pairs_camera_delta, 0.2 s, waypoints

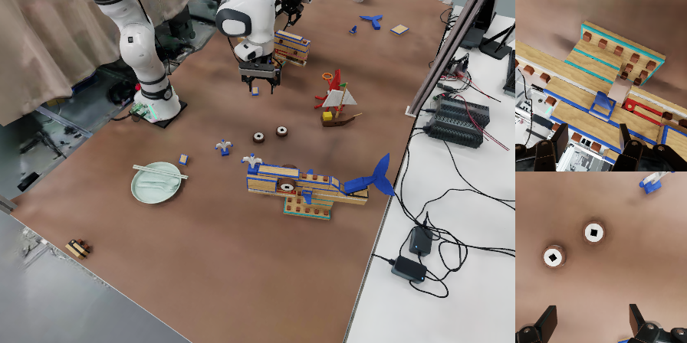R 14 -313 1096, 1 57 82, -98 -14 11, 80. L 105 -712 1375, -50 85 13, 86 49 13, 59. Camera 901, -1 -57 -82

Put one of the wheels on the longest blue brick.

R: position x=+0 y=+18 z=+7 rotation rx=-0.4 ry=+0.8 rz=+1.2 grip=+1 | L: position x=+2 y=-1 z=-1 rotation rx=+0.1 ry=+3.7 rz=+0.1 grip=+1
